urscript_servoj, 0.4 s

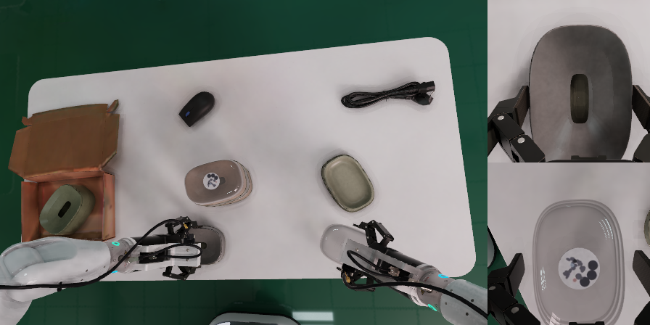R joints 75 -36 -64 47 -69 -62 -4, 370 -313 35, 16 42 -89, 93 -37 0, 103. L joints -79 65 64 -70 109 69 -35, 359 52 17, 0 -37 -93, -100 0 0, 96. Camera 456 -200 894, 13 16 -98, 2 -99 -16
servoj([1.3035, -0.6259, -1.1208, 0.8228, -1.2004, -1.0901, -0.0702]) # right
rq_move(0) # right
servoj([-1.3719, 1.1364, 1.1248, -1.2240, 1.9044, 1.2089, -0.6134]) # left
rq_move(17) # left

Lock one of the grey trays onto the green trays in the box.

servoj([1.3393, -0.5781, -1.1322, 0.9345, -1.2256, -1.0988, 0.0259]) # right
servoj([-1.4279, 1.1117, 1.1126, -1.2831, 1.8754, 1.2769, -0.6565]) # left
rq_move(50) # left
